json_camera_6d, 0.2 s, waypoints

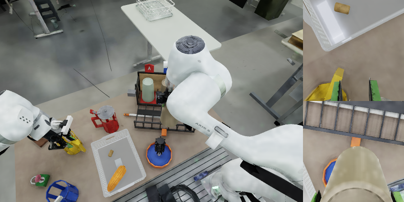R 85 12 706, -2 42 91, 99 -10 7, 70. L -376 194 780, 37 60 71, 0 77 -64, 31. Camera 943, 0 -60 -80
{"right": {"position": [0.085, 0.012, 0.706], "rotation": [-0.119, -0.902, 0.416, 0.993, -0.099, 0.071], "gripper": 0.070}, "left": {"position": [-0.376, 0.194, 0.780], "rotation": [0.930, -0.238, -0.282, 0.001, 0.767, -0.642], "gripper": 0.031}}

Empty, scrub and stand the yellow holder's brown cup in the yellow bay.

{"right": {"position": [0.097, -0.008, 0.727], "rotation": [-0.025, -0.908, 0.419, 1.000, -0.021, 0.014], "gripper": 0.029}, "left": {"position": [-0.405, 0.179, 0.790], "rotation": [0.907, -0.220, -0.359, -0.071, 0.761, -0.645], "gripper": 0.031}}
